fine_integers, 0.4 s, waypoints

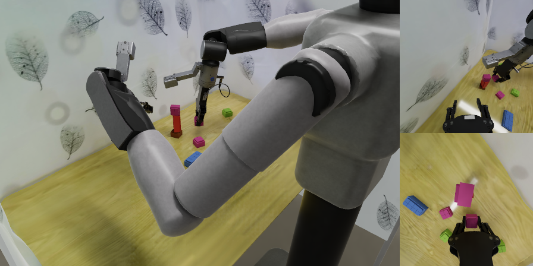R 524 -67 53, 11 13 -99, 78 -63 0, 31. L 558 159 165, 51 -57 -65, -74 -67 0, 58. Camera -182 620 632, 60 -59 -54, -70 -71 0
52364,-6693,5263,-27633,-13234,-2375,3134,55776,15886,16484,23525,-10457,10883,5779

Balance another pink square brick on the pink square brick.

61881,-9873,6031,-28750,-12613,-9371,2558,55793,15903,16465,23515,-10463,10879,5820
